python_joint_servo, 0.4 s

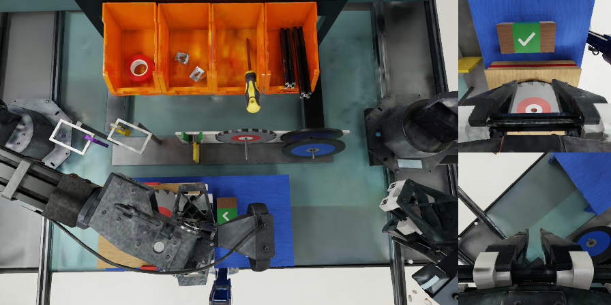R joints 49 -25 27 0 72 0, -211 -283 241, -20 17 -96, 65 76 0, 17. L joints -25 23 -17 1 83 -27, -204 44 169, -1 -1 -100, -100 -1 1, 50. Camera -147 -6 682, 16 -2 -99, -2 -100 2
right.servo_j([0.857, -0.436, 0.478, -0.005, 1.258, -0.003])
right.gripper.move(0.017)
left.servo_j([-0.444, 0.401, -0.289, 0.010, 1.443, -0.472])
left.gripper.move(0.050)

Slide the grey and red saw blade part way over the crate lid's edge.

left.servo_j([-0.453, 0.392, -0.173, 0.011, 1.352, -0.483])
